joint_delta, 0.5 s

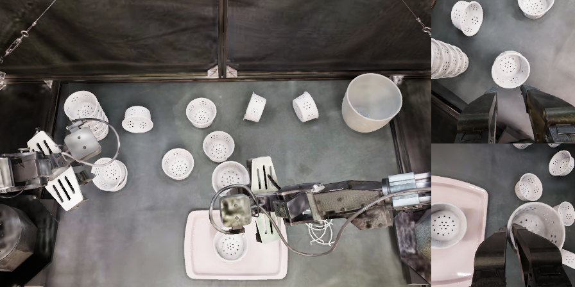R joints 0 1 29 -36 27 14, 64 -14 149, 28 58 -76, 91 11 41, 3. L joints 19 -41 58 20 49 -23, 124 281 144, 35 -31 -88, -83 -54 -14, 28. Camera -172 11 955, 40 1 -92, 0 -100 -1

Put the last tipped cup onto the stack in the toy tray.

R515523515467483540497 L603528522459438603501
